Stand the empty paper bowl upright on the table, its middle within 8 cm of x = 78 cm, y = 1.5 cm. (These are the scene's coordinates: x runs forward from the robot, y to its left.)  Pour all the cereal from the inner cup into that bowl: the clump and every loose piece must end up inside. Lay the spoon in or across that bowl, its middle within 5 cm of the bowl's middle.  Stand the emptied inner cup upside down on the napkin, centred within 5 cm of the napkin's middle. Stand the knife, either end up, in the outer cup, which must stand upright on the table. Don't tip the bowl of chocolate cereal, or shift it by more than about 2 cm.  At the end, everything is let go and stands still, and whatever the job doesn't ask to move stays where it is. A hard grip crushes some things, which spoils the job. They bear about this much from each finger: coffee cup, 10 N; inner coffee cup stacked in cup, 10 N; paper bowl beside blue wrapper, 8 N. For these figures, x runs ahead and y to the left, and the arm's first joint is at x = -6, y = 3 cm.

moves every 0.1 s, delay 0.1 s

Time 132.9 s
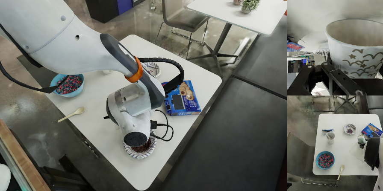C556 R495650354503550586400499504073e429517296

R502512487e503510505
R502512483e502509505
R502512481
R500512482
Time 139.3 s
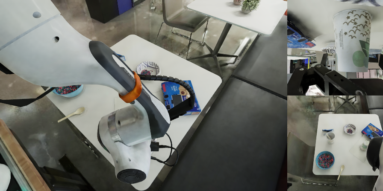C556 R496642330505552585400502505088e426510293

R498486499503500502500
R499491498
R499496499
R500498498
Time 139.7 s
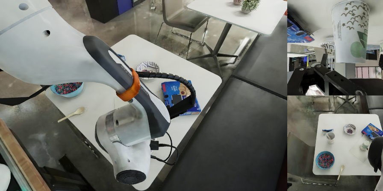C556 R495639330504551586400501504088e425508291

R501499499
R501499499
R501499499
R501499499
R501499499
R501499499
R502499499
R502499499
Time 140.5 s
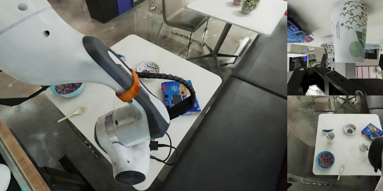C556 R495639329504550586400500504088e425508291

hold
hold
hold
hold
R495479502498501502460
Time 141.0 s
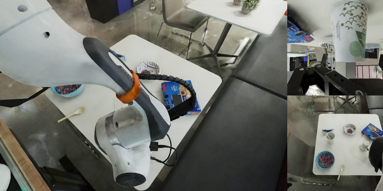C556 R495639329504550587400500505088e425506290

R489459501496502503460
R475459501492505507460
R462466500489508510461
R456479501488508510470
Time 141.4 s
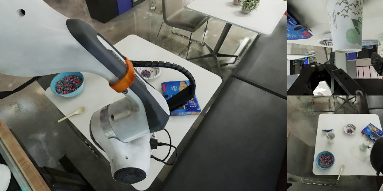C556 R492630329503554584400494507056e419500288

R449489500487509511480
R447494498486509512489
R453496496487509511500
R453496495487510512500
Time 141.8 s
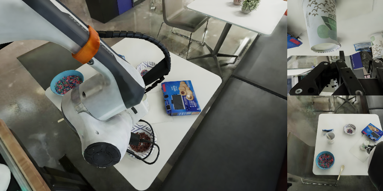C556 R478628331501564576403483516036e408489284

R452498495486511512500
R459498495488510510500
R457502496487511510500
R455506496486512510500
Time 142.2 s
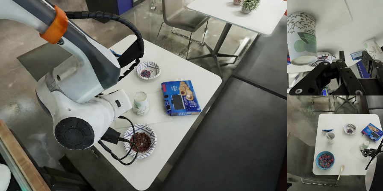C556 R465628330500573568407474528036e400484281

R461507496488511509500
R459509497487511509500
R458511497486513509500
R465510497487512508500
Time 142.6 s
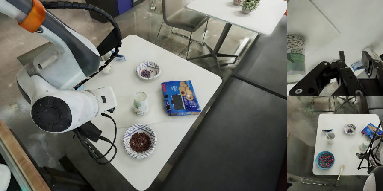C556 R453631330499581558414469541036e394481279

R461512498487513508500
R460513497486514508500
R465511496487512506500
R463512496486514506500
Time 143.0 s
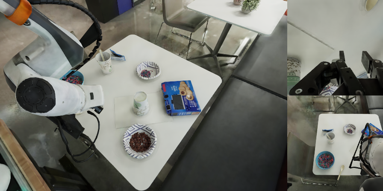C556 R442635330497588548423468554036e390480280

R460513496485515506500
R466512496487514505500
R462513496486514505500
R461515495485515505500
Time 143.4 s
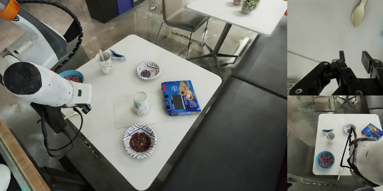C556 R431638330495593537433470567036e386480282

R467514494486513503500
R465519494486512503500
R466524493486512503500
R467527492485512503500
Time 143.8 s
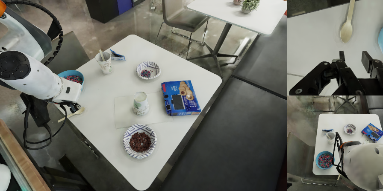C556 R419641331494596528443473578036e383481285

R477524491488509501500
R482524492490507499500
R487522493492506499500
R490521495493506499500
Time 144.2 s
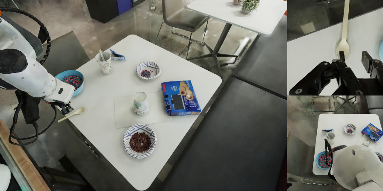C556 R411646330492598520449479583036e380483291

R492520497494506498500
R493519498495506498500
R494517498495505497500
R495516498495504497500
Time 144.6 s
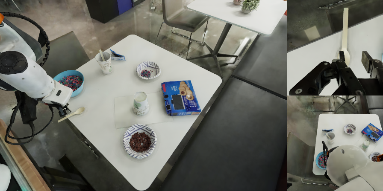C556 R408650329491598517452481586036e379485294

R495515499495504497500
R495515499496504498500
R496514498496504498500
R498512498497504497500
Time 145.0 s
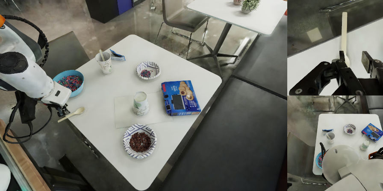C556 R406652329491598515453483587036e378487297

R500510498497504497500
R501509498497503497500
R502508498497502497500
R502507498498502497500
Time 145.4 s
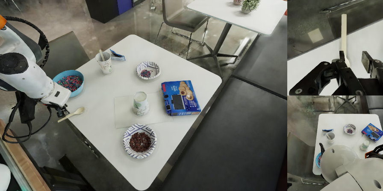C556 R405653329491599514455483587036e378487298

R502507497498502497500
R502507497498502497500
R502507497498502497500
R502507497498501497500
R502507497498501497500
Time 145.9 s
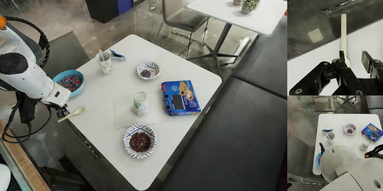C556 R405653330491599514455483588036e378488298

R502507498498501497500
R502507497498501497500
R502507497498501497500
R503515497498501497494
R503521496498501497494
R503526496497500497495
R503525496497500498500
R502524498498500498500
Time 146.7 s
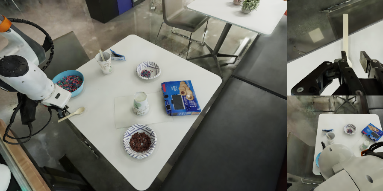C556 R406656329492599514456484588030e378490301

R502522499
R502521499
R502520499
R502519499
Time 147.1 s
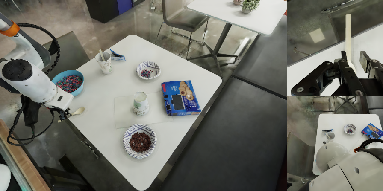C556 R405660329492599514457484589030e378493305

R503518499
R503515499
R504512498
R504510498
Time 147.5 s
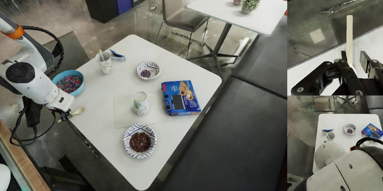C556 R405662329492599513456484589030e378495307

R504508498
R503508498
R503507498
R503507498
R503507498
R503507498
R503507498
R503507497
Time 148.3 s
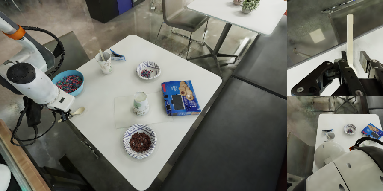C556 R405662329492599513456485589030e377496308

R503507497
R502506498
R502504499
R502503500
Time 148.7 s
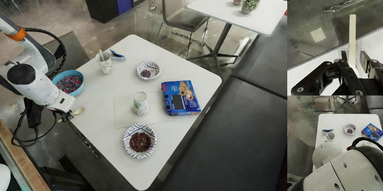C556 R406664329493599513456485589030e377497309

R501502500
R501502499
R501502499
R501502499
R501502499
R501502499
R501502499
R501502499
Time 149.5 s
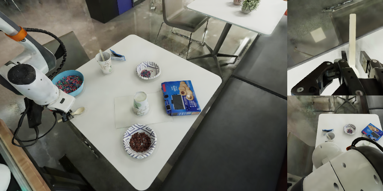C556 R406664329493599513456485589030e376497310

hold
hold
hold
hold
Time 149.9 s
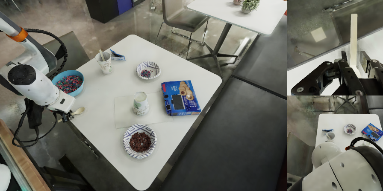C556 R406664328494599513456486589030e376497310

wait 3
R500500500
R500500500500500500470
R500500500500500500470
R500500500500500500473
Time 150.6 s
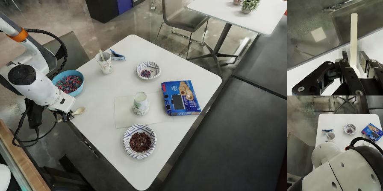C556 R406664328494599513456486589017e376498310

R500500500500500500483
R500500500500500500490
R500500500500500500490
R500500500500500500490
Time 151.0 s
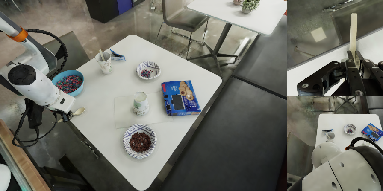C556 R406664328494599513456486589010e376497310

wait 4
R500491500
R500482500
R500473500
R499465499
R498468498
R497474497
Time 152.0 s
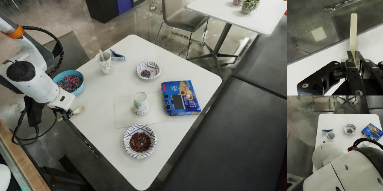C556 R407660329494599512455486588010e376495307

R496482496
R497488495
R498491495
R499492496
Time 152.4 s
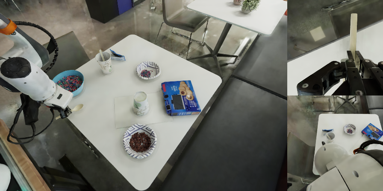C556 R406657329494599513455485588010e376492304

R499492496
R499492496
R499492496
R499492497
R499492497
R499492497
R499492497
R499492497
R499492497
R499492498
R499493498
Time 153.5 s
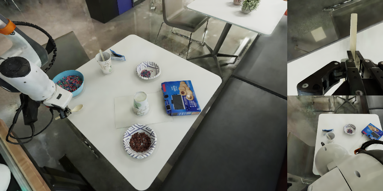C556 R406657329494599512455486588010e377491303

R499495499
R499497499
hold
hold
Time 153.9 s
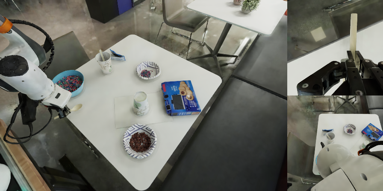C556 R406655329494599513456486589010e377490301

hold
hold
R511494508500503501490
R522488517500506501490
R531483525501509502490
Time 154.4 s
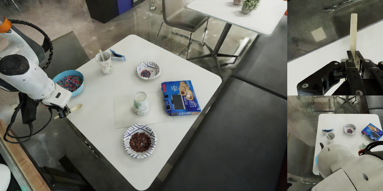C556 R408655330493599512457486589010e378489300

R526484523502508502490
R528483524503509502490
R528484525503510503490
R531483528502511504490
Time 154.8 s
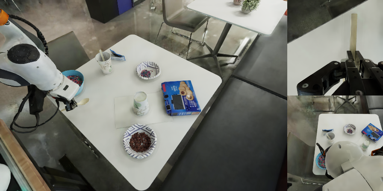C556 R417649336495599514465485593010e381487297

R524487524502509504490
R525487525502509504490
R526488526501509504490
R530487530501510505490
